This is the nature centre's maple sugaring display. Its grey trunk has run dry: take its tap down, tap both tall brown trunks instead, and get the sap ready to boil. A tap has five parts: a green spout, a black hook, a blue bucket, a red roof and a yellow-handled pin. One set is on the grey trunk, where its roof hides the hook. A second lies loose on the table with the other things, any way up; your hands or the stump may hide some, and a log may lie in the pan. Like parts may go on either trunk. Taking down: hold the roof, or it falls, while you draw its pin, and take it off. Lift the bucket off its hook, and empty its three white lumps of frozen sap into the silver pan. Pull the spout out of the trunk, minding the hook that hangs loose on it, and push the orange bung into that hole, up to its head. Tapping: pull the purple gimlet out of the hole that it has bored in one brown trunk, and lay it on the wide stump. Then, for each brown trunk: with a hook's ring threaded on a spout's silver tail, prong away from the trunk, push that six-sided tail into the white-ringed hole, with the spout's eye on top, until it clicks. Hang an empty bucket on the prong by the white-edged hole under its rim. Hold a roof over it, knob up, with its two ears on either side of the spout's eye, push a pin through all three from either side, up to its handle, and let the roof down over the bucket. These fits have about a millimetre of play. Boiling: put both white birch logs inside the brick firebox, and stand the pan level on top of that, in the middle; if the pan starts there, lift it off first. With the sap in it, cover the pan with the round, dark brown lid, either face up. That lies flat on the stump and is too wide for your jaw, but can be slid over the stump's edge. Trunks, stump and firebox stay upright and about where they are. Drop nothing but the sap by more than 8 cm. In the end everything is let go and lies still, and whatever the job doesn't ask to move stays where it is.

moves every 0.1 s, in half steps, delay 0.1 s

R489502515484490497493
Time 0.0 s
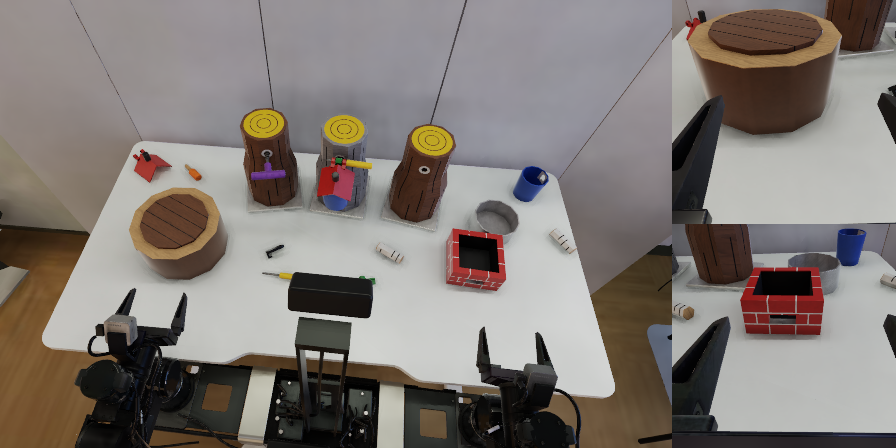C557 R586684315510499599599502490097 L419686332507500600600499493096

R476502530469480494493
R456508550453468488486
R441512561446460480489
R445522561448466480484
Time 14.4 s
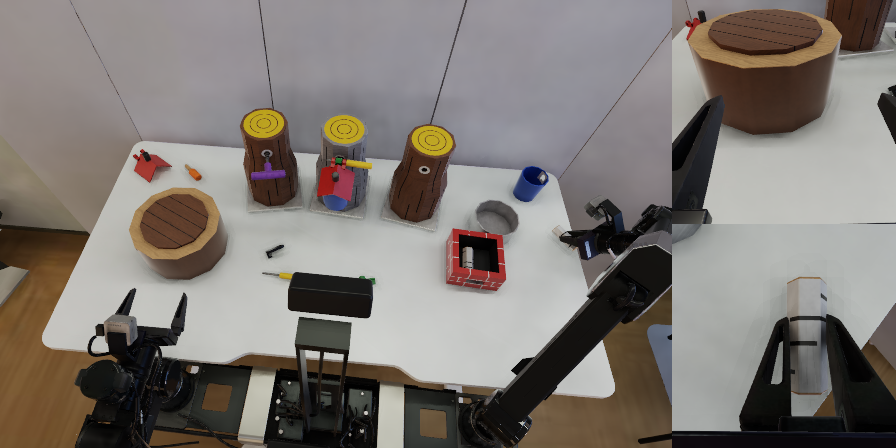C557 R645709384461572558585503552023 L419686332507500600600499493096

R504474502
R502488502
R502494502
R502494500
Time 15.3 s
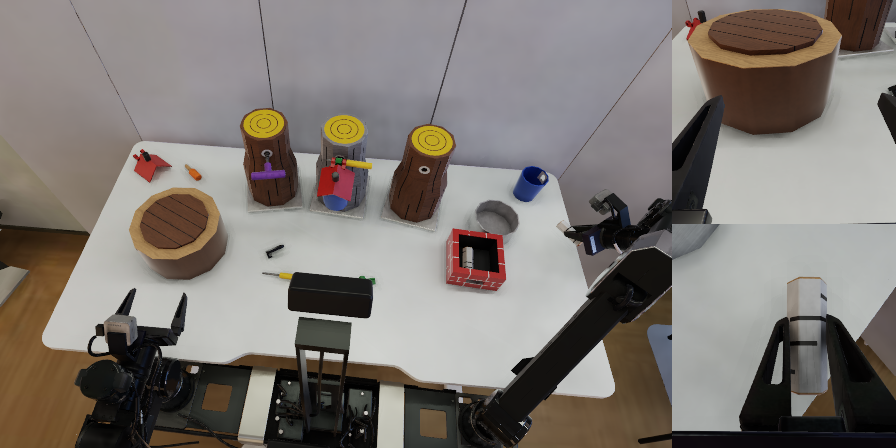C557 R645705385462572558585502552023 L419686332507500600600499493096

hold
R482492495500506498490
R463484491498512498490
R422470474494522497490
R397464466490530497490
R370458457488536497490
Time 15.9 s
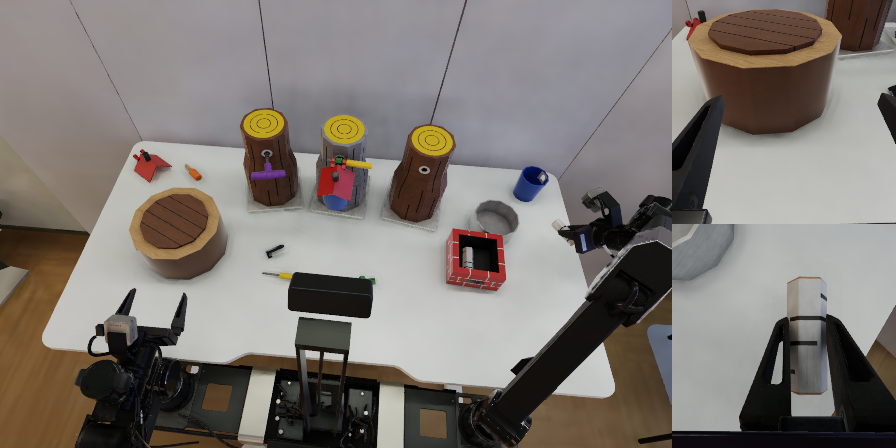C557 R638702383471574561592502540023 L419686332507500600600499493096

R356454452488540497490
R354452452490538495490
R360456453490536495490
R362458455490534495490
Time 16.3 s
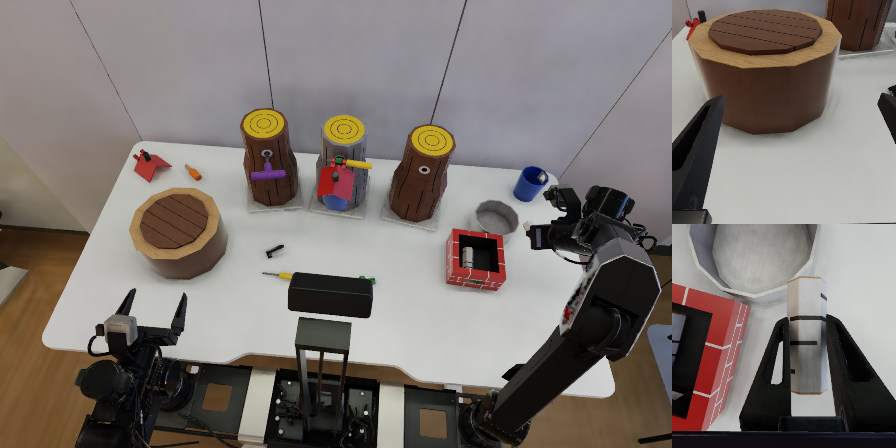C557 R616694376490580560599503512023 L419686332507500600600499493096

R362456457490534495490
R399512468492520497490
R438566481496506498490
R477594486492504501490
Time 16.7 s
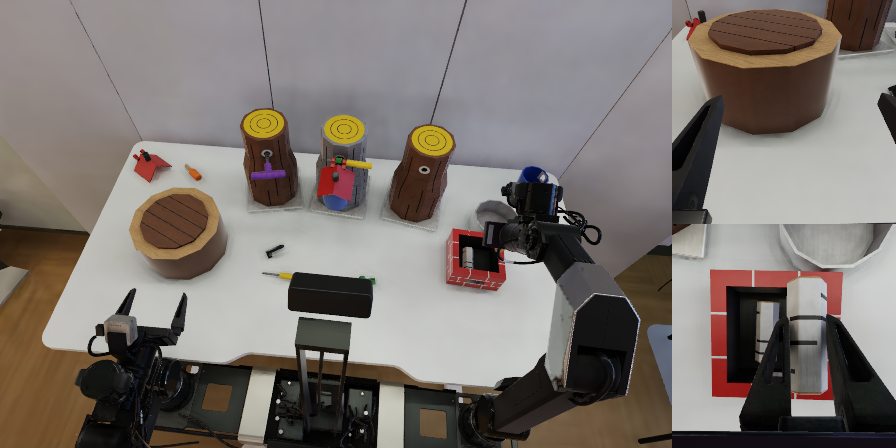C557 R592689369508582556599500486023 L419686332507500600600499493096

R489592487492498501490
R499572492
R499562490
R499536492
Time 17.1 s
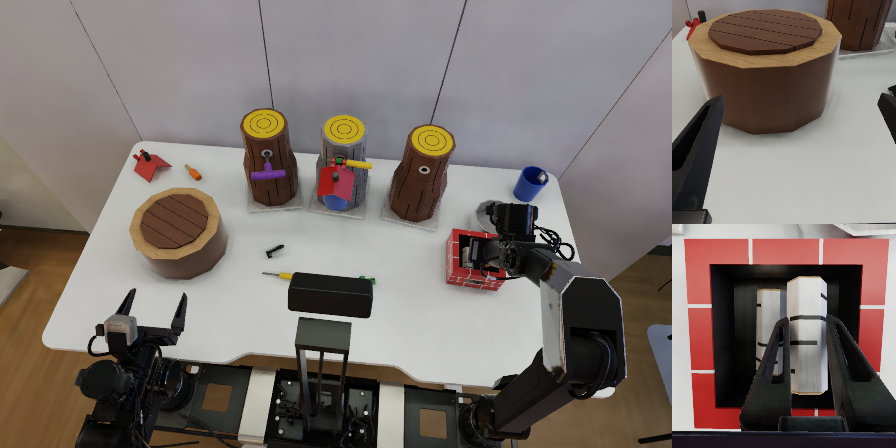C557 R590703368508583554599500486023 L419686332507500600600499493096

R500518494
R500508496
R500506496
R500506496
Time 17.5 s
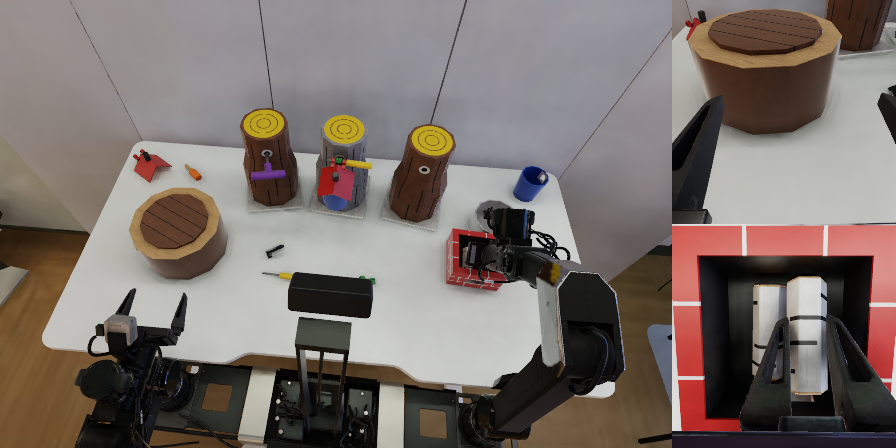C557 R590706368508584554599500486023 L419686332507500600600499493096

R500506494
R500506496
hold
hold
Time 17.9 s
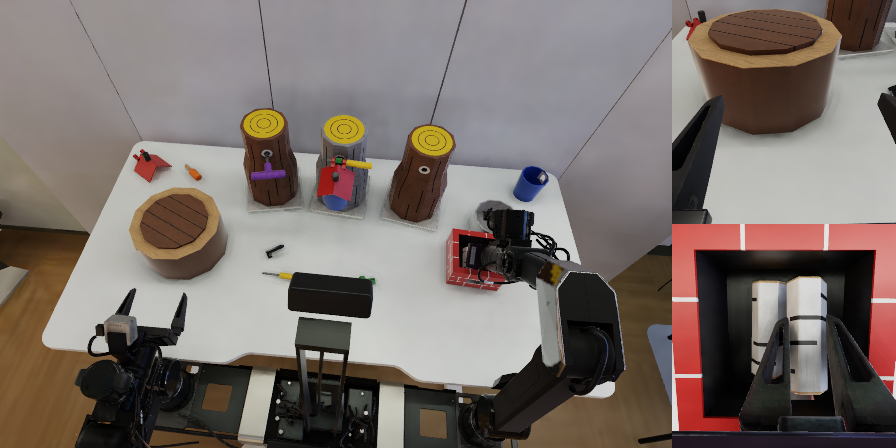C557 R590706367508584553599500486023 L419686332507500600600499493096

hold
R500500500500500500514
R500500500500500500508
R500500500500500500505
hold
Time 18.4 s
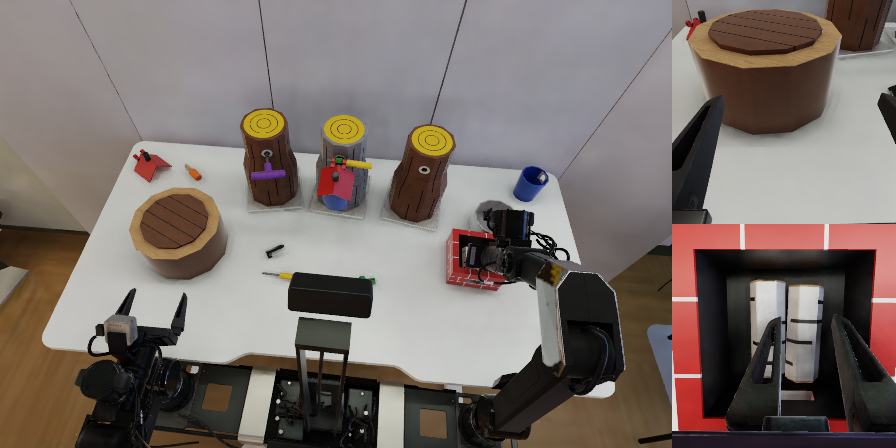C557 R590707367508584553599500486032 L419686332507500600600499493096

hold
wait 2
R499482490
R496464480
R496438470
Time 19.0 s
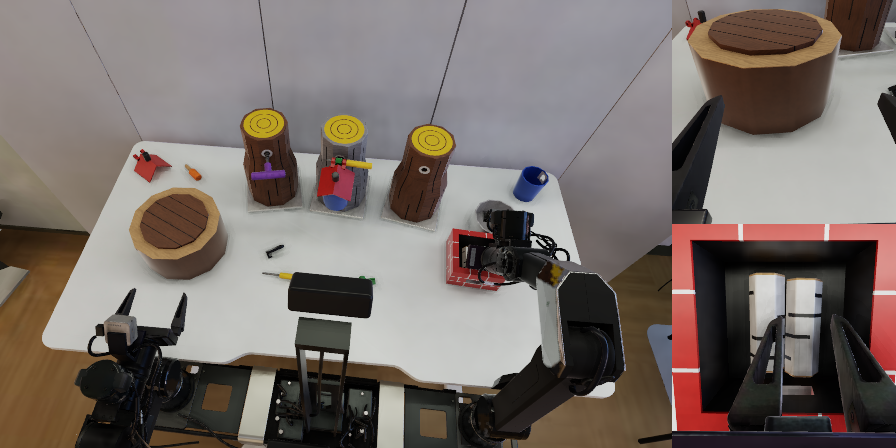C557 R590707365508586551599500486031 L419686332507500600600499493096

R493416468508500499500
R516420503498516504500
R537430541489530507500
R565464585481544510500
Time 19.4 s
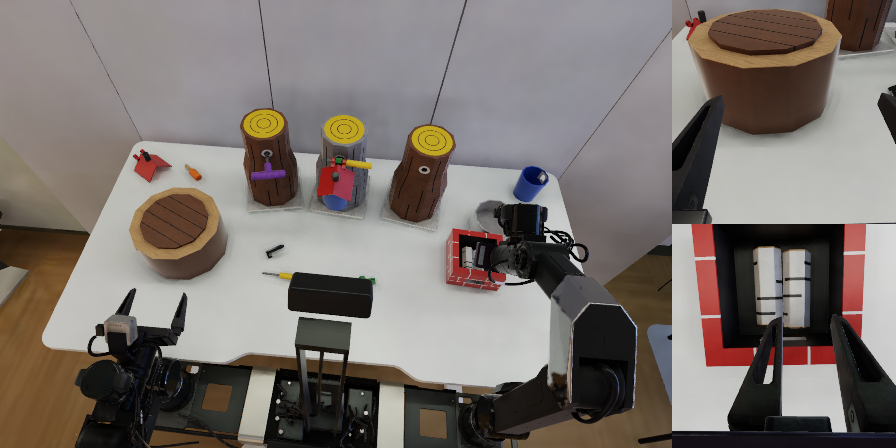C557 R591694361509587548598501479031 L419686332507500600600499493096

R579492604475552512500
R584516595475552510500
R585526579475550508500
R567524555482536505500
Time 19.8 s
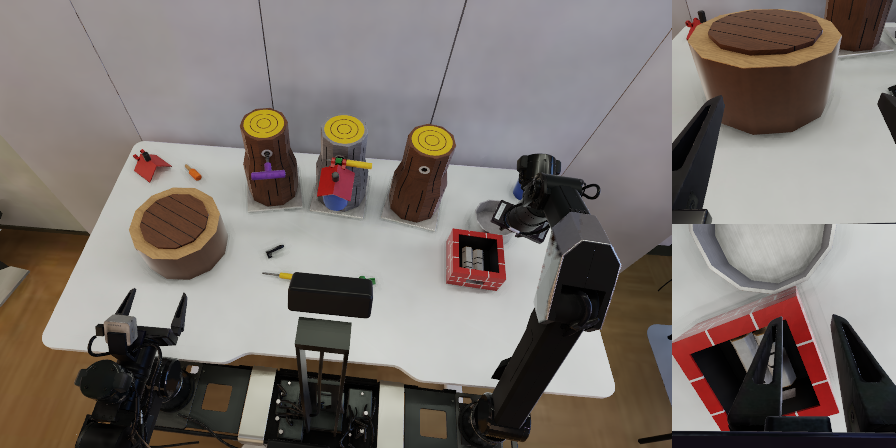C557 R605694377515595527585501447031 L419686332507500600600499493096

R547518538490526505500
R524506520498514502500
R511496509
R502490502
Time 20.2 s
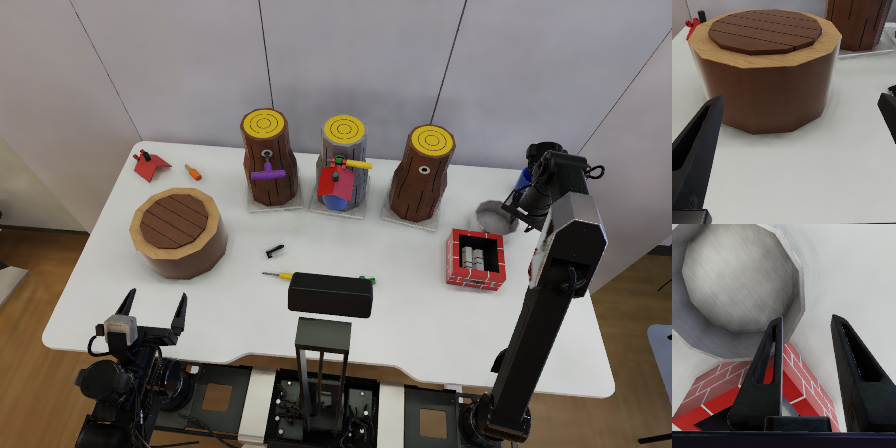C557 R612699383516597517576499435031 L419686332507500600600499493096

R500490502
R500490502
R502490502
R502492502
R500494502
hold
